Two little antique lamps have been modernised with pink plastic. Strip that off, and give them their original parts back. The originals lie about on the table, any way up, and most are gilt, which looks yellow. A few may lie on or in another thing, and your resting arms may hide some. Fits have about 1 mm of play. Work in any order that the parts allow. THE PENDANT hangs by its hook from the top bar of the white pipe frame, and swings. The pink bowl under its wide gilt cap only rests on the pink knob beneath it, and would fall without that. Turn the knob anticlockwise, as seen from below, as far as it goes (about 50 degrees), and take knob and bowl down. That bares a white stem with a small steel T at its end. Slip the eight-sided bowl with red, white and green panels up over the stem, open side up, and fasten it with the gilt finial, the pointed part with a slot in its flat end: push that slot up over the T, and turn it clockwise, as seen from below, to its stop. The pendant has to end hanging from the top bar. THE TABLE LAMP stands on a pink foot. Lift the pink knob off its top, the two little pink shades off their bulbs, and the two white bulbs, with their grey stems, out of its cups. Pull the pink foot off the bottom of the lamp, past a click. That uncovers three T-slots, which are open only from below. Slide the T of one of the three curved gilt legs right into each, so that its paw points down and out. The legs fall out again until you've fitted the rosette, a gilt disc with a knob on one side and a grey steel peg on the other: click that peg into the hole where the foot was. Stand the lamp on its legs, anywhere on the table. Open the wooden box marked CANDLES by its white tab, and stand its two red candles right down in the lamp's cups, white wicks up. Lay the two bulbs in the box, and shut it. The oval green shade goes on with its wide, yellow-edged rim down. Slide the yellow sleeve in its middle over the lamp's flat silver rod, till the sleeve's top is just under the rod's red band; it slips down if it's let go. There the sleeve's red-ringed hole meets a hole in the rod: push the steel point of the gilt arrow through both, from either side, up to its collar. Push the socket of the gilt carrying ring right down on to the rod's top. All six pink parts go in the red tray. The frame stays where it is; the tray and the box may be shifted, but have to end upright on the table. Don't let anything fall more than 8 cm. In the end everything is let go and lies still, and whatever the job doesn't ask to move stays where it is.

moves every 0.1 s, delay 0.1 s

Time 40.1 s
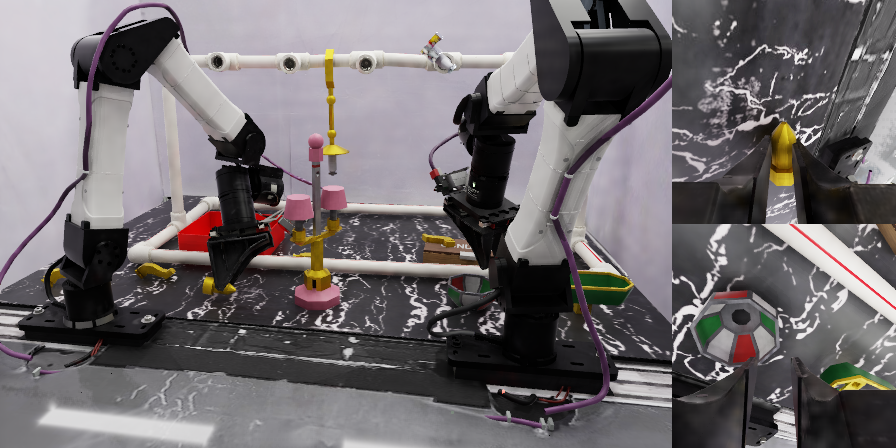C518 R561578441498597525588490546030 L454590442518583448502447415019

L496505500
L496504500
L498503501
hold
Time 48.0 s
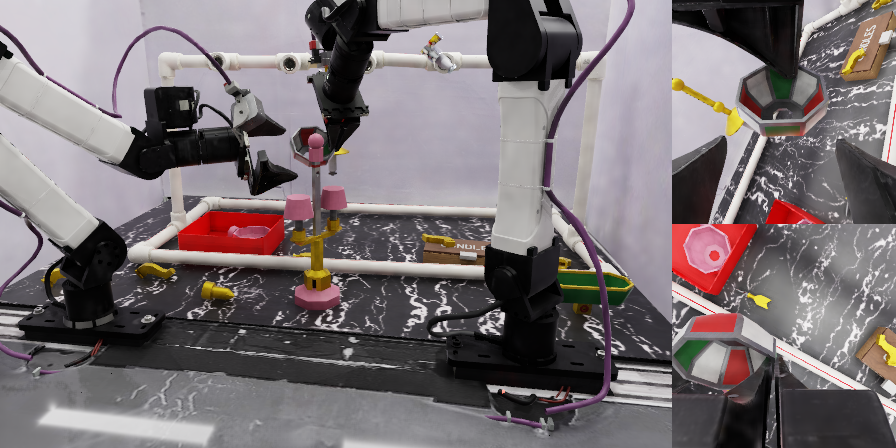C518 R496536476476573564593497538004 L480536471594496534527570434092

R493494503502500503497 L499489499505498495500
R495494504503500503497 L499492499505499496500
R496495504503500503497 L499493499504499496500
R497496503 L499494499504499496500
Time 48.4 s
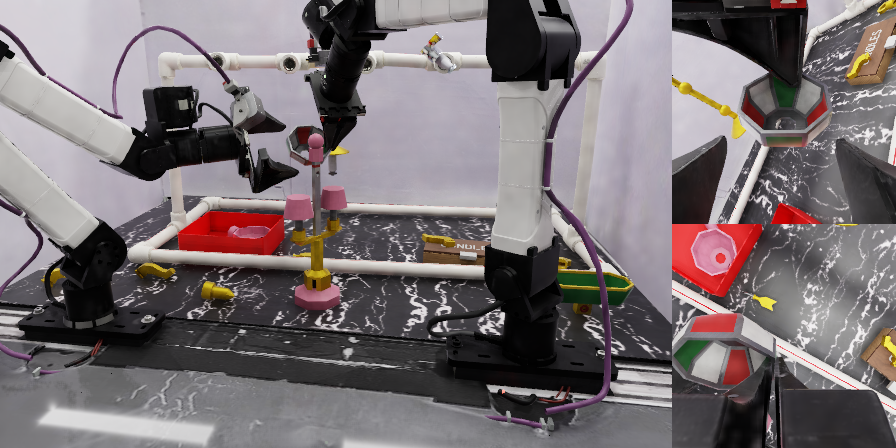C518 R495535476475572565593499538004 L480534471594494535529570435092

R499498501 L500494499503499497500
L500496500
R501501499 L500497501
R502501498
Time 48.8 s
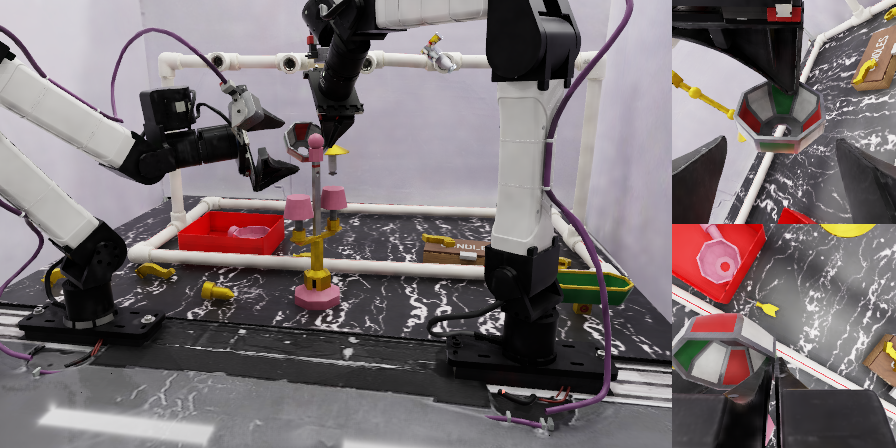C518 R493534477473570566593500537004 L480533470593489535532572438092

R502502498 L500502501
R502502498 L500503500
R502502498 L500502500
R502502498
R502502498
R502501498
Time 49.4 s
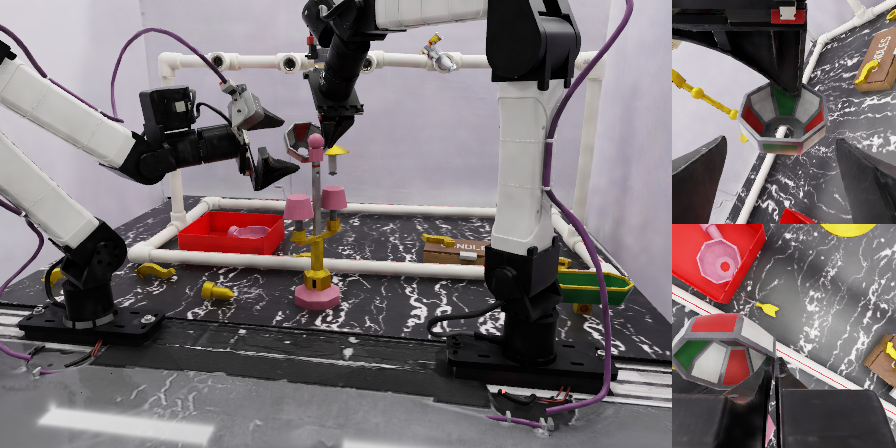C518 R493534477473570566593500537004 L480532471593489535532572438092

R501499499
R501497499
R501497499
R501497499
